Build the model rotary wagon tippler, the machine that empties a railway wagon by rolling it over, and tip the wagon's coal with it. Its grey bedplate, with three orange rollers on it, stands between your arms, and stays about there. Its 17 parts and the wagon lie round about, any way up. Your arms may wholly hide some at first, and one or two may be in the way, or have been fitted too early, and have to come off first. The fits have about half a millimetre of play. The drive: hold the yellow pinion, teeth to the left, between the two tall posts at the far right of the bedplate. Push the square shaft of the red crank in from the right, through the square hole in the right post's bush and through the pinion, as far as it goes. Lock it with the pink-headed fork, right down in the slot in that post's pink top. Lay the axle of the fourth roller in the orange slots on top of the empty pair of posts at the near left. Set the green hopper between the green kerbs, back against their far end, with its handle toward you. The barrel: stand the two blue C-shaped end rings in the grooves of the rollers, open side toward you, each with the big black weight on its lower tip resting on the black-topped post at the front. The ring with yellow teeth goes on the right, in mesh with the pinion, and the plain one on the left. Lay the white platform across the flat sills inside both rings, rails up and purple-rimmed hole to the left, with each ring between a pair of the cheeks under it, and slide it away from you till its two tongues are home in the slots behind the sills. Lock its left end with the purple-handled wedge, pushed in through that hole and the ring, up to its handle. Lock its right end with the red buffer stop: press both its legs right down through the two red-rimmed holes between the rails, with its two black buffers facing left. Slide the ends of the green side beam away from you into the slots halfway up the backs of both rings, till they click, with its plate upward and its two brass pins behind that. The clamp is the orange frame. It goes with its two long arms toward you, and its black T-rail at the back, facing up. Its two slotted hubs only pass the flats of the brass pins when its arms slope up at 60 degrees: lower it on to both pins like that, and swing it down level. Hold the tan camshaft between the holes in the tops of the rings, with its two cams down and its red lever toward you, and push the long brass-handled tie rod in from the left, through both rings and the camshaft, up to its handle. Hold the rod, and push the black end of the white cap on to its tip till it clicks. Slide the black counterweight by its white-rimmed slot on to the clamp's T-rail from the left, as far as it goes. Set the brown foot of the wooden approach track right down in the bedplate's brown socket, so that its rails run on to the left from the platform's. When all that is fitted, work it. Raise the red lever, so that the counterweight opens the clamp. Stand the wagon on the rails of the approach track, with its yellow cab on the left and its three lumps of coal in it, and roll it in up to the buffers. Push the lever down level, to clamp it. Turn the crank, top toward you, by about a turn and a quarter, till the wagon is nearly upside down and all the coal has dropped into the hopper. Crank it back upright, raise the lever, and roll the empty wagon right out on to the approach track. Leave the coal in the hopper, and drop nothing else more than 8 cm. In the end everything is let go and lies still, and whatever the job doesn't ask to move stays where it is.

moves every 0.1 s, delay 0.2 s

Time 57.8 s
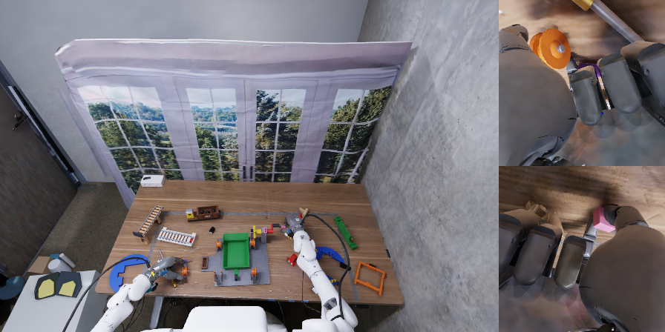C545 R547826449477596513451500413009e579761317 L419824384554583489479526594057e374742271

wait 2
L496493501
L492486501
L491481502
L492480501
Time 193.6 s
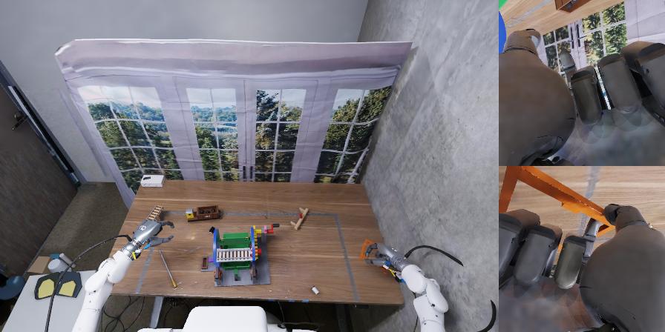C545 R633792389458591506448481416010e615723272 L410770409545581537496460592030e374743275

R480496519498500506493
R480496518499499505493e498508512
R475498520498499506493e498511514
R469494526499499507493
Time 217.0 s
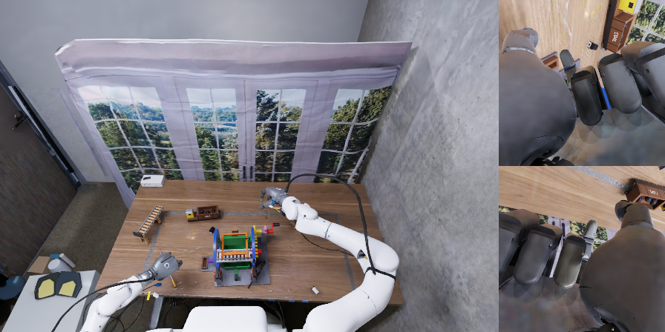C545 R516762444465594501478493403031e602700339 L411801380479583551564472572034e374735256

R521504515500504500500 L504508491501503506500
R526505518501504501500e501509497 L502511489502504509500
R533507522502505501500e501511497 L503514485502504511500
R522507514501504501500 L504508490501503506500
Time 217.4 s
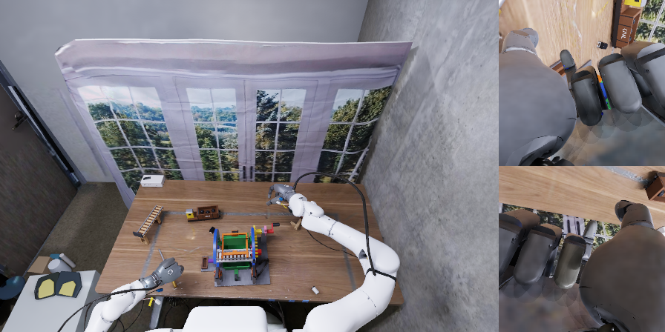C545 R526763451464593504472494404031e603701338 L411804377472579555571479567034e375734253

R522507513500504501500 L503509490501503506500
R525507516501504501500 L501511490503504510500
R533509520501506501500 L504514485502505511500
R521507513501504500500 L504509490501503506500
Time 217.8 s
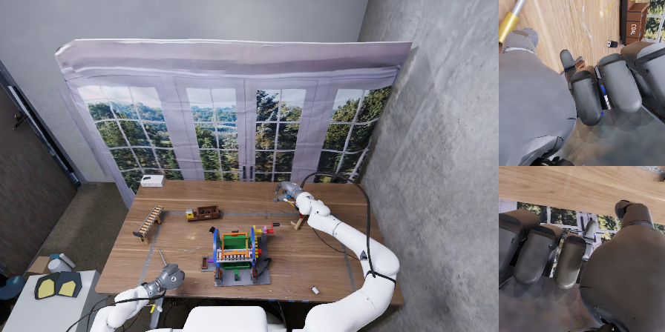C545 R535765457463593508468495406031e603703337 L411809373465573559576486563034e375732250

R520509511501504500500 L503509491501503506500
R524511513501504501500 L502511490502504509500
R534515516501506501500 L504514485502504511500
R522510511500504501500 L504509489501503506500
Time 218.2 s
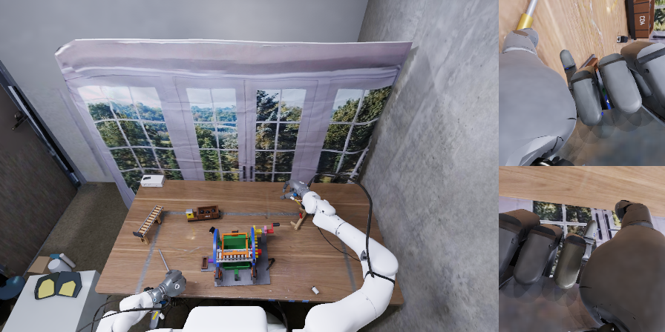C545 R545768463463592512462497407031e603705337 L412813369459567563581494559034e375731248

R519513508500503501500 L504504495
R522516510501504501500
R532521511501506501500
R521515506501504501500
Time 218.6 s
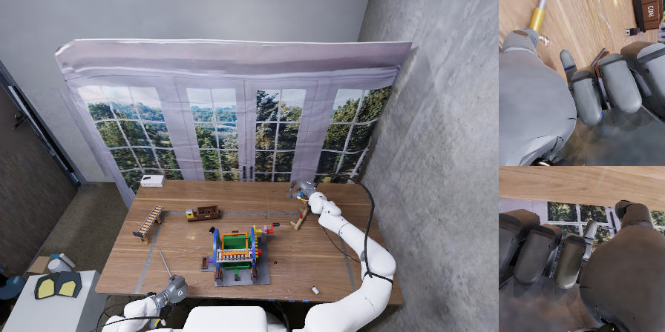C545 R555772467463591515457497410031e602707338 L413816366457563565583500556034e375729247

R519518503501503500500
R521522502501503501500
R528529502500505501500
R518521500500503500500
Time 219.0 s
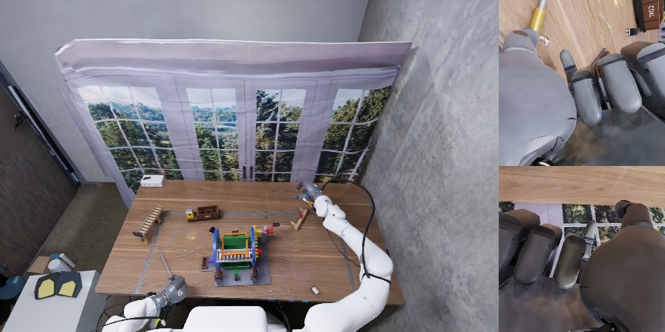C545 R564778470462591519453499412031e602711338 L413816365457563565583500556034e375729247

R512523496500502500500
R513528493500502501500
R517535490499503500500
R512526492e499515495
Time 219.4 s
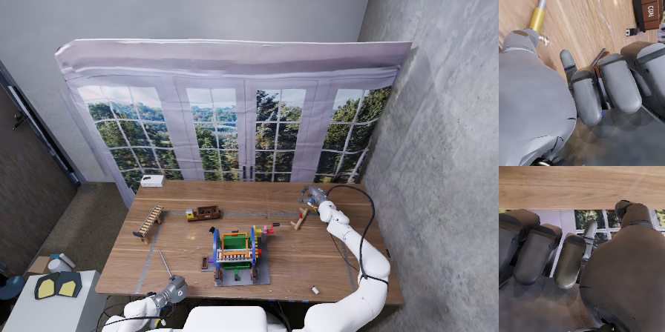C545 R571787470462590522450500414031e601715337 L413816366457563565583500556034e375730247

R504520492e500513494
R502517492500501501500
R503518491
R503515492
